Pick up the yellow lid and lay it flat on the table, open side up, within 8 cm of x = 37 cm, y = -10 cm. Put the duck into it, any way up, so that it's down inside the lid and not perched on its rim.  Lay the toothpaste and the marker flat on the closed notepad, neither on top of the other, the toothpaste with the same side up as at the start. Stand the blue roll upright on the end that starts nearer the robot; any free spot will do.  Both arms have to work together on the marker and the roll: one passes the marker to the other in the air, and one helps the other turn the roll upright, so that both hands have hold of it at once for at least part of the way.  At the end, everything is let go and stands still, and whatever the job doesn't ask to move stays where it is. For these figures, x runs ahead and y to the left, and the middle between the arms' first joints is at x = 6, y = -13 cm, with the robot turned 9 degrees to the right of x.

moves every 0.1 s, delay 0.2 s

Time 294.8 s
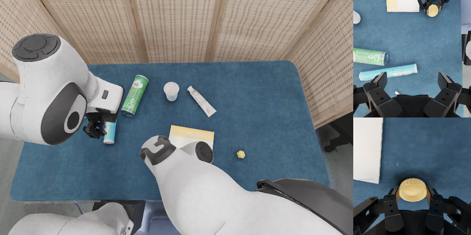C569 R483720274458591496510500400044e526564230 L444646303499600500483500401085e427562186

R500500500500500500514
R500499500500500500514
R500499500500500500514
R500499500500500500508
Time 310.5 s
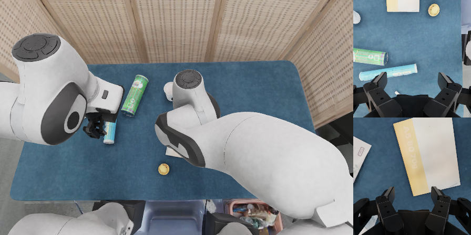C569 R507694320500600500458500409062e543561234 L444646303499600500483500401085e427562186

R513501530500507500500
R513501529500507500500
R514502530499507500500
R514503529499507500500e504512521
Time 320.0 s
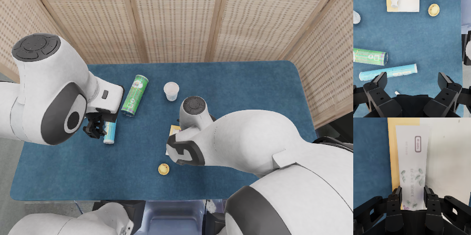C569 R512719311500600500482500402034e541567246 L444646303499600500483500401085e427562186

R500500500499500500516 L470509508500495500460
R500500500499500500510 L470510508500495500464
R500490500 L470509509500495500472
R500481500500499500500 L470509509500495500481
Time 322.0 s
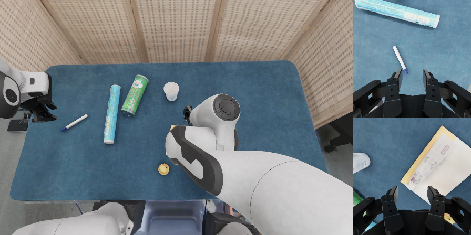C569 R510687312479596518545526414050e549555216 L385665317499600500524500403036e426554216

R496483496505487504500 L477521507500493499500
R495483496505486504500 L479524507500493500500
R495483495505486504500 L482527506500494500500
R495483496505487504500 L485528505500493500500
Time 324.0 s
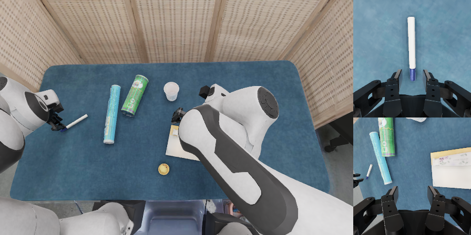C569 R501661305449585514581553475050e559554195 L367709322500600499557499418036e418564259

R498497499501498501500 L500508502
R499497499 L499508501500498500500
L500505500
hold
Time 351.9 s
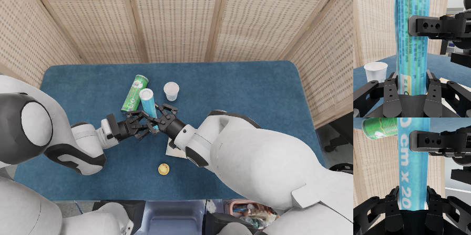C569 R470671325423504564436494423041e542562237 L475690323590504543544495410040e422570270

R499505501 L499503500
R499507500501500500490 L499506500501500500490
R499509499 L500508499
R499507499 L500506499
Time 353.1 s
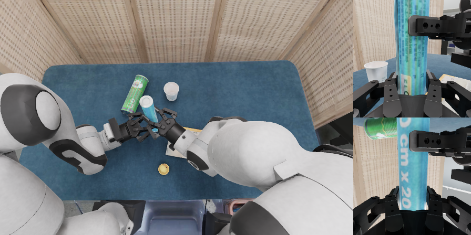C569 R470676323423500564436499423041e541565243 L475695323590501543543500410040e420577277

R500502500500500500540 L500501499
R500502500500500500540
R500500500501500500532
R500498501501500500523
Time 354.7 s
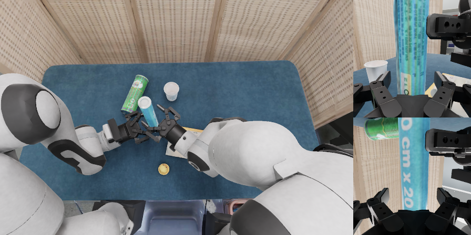C569 R472677321423500564436500423080e542565243 L472696322590501543543500410077e419577277

R525490486 L473489491
R525484489 L474484494
R523480493 L476479496
R523480493 L476480497
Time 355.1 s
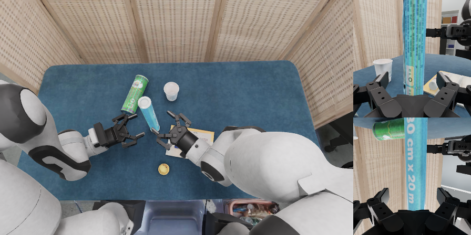C569 R482674315423500564436500423080e546561237 L460693317590500543543500410080e414576274

R520483495 L480483497
R517486495 L483486498
R508494497 L492492498
R502499499 L498497499
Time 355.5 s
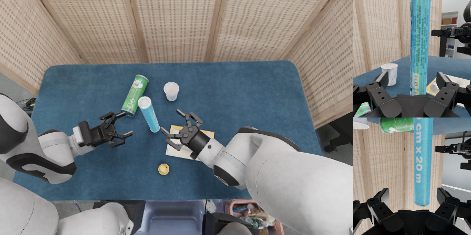C569 R491666313423500564436500423080e550557226 L450686316590500543543500410080e412570267

L502500499
hold
hold
hold
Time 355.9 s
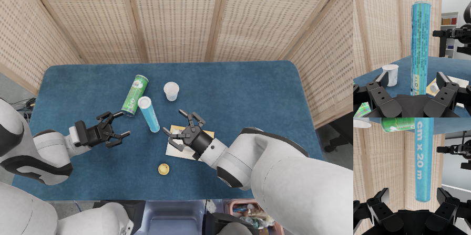C569 R492665312423500564436500423080e551556223 L449684316590500543543500410080e412569265

hold
hold
hold
hold
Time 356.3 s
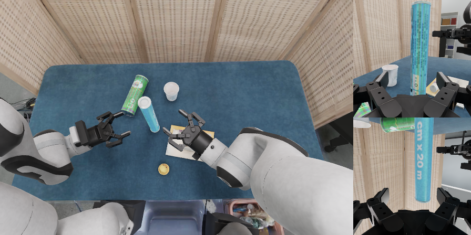C569 R492665312423500564436500423080e551556223 L449684316591500543543500409080e412569265

hold
hold
hold
hold
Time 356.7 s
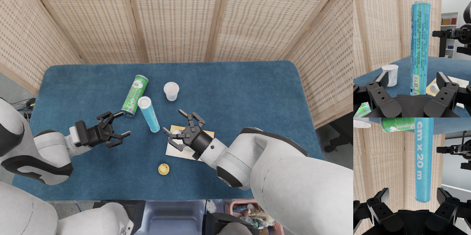C569 R492665312423500564436500423080e551556223 L449684316590500543543500410080e412569265

hold
hold
hold
hold
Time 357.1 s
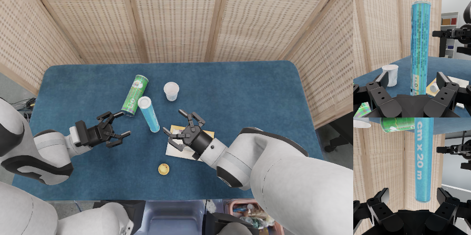C569 R492665312423500564436500423080e551556223 L449684316590500543543500410080e412569265

done
